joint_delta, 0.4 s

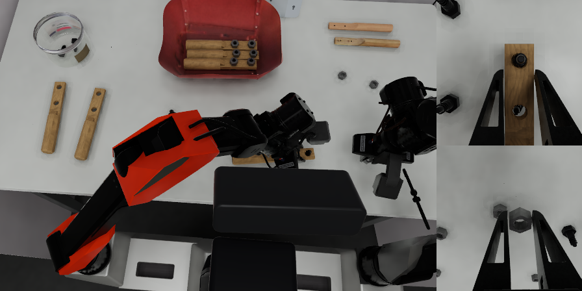R joints 10 93 -56 50 0 -158, 218 -285 77, 0 0 -100, 15 99 0, 19. L joints -59 132 -92 15 -12 19, 231 -137 47, 7 -65 -76, -99 -10 0, 26. Camera -41 48 800, 35 0 -94, 4 -100 1

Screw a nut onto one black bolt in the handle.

R500500500500500500481 L502503505493498501474
